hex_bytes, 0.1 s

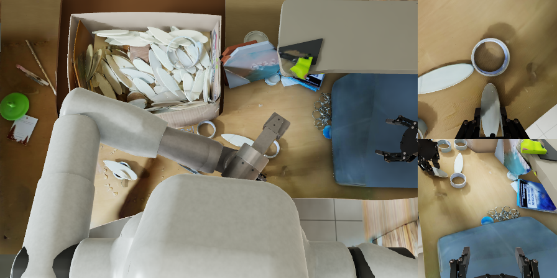R 416 869 227, -61 71 36, 34 -18 92, 69. L 111 1001 168, 19 98 11, 80 -9 -60, 28. Camera 1021, 0 97 25, 100 0 0

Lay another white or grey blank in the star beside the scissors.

800800800800800800002806800805800800800FFF
